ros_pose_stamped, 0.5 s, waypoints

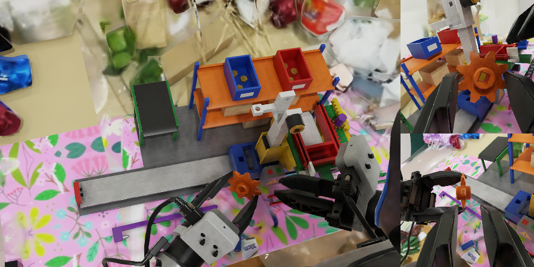R 172 -27 150, 57 74 -35, 65 -67 -36, 21. L 193 26 127, 56 -83 5, -79 -55 -26, 42. Camera 20 194 715, 40 -21 -89, -28 -95 10
right_pose: {position: {x: 0.1721, y: -0.0271, z: 0.1500}, orientation: {x: -0.794, y: -0.211, z: -0.453, w: 0.347}}
right_gripper: {position: 0.0206}
left_pose: {position: {x: 0.1929, y: 0.0257, z: 0.1269}, orientation: {x: 0.559, y: -0.403, z: 0.679, w: 0.253}}
left_gripper: {position: 0.0421}

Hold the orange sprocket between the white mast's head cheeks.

right_pose: {position: {x: 0.1730, y: -0.0153, z: 0.1478}, orientation: {x: -0.791, y: -0.211, z: -0.451, w: 0.354}}
right_gripper: {position: 0.0220}
left_pose: {position: {x: 0.1927, y: 0.0254, z: 0.1273}, orientation: {x: 0.559, y: -0.403, z: 0.679, w: 0.253}}
left_gripper: {position: 0.0233}
